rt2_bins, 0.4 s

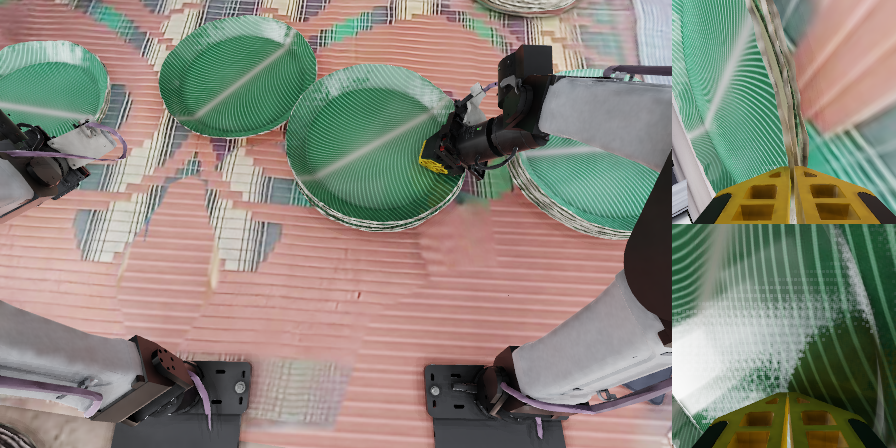R 370 -152 42, 21 57 -79, -26 -75 -61, 0. L 372 504 47, 59 48 -65, -50 -41 -76, 2. Camera 57 -7 557, 35 2 -94, 1 -100 -2

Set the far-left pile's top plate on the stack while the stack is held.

0 128 128 128 128 128 128 255 128 128 127 128 129 128 255
